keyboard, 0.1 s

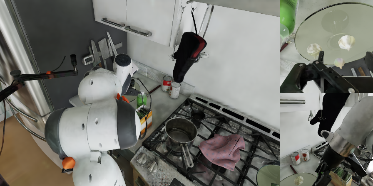R -96 658 865, -9 83 55, -99 -10 -2, 74. Camera 892, 1 63 78, 100 -2 0

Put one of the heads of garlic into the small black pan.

> a4 f2 w5 l1
